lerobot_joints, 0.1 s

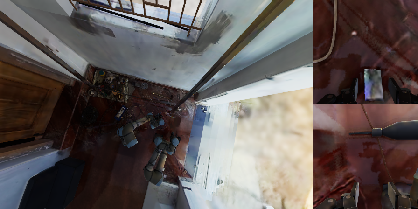R joints -103 -37 -136 -97 91 77, 121 -439 202, 0 0 -100, -100 0 0, 52. L joints -138 -117 -105 -51 108 -97, 341 -179 23, 23 25 -94, 74 -68 0, 55. Camera 350 -162 1670, 11 3 -99, 25 -97 0
{"right_j1.pos": -102.6, "right_j2.pos": -37.2, "right_j3.pos": -135.7, "right_j4.pos": -96.6, "right_j5.pos": 91.2, "right_j6.pos": 77.3, "right_grip.pos": 60, "left_j1.pos": -138.4, "left_j2.pos": -116.5, "left_j3.pos": -105.3, "left_j4.pos": -51.0, "left_j5.pos": 108.3, "left_j6.pos": -96.7, "left_grip.pos": 63}

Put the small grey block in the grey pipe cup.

{"right_j1.pos": -102.6, "right_j2.pos": -37.2, "right_j3.pos": -135.7, "right_j4.pos": -96.6, "right_j5.pos": 91.2, "right_j6.pos": 77.3, "right_grip.pos": 60, "left_j1.pos": -138.3, "left_j2.pos": -116.8, "left_j3.pos": -105.7, "left_j4.pos": -50.4, "left_j5.pos": 108.3, "left_j6.pos": -96.6, "left_grip.pos": 17}
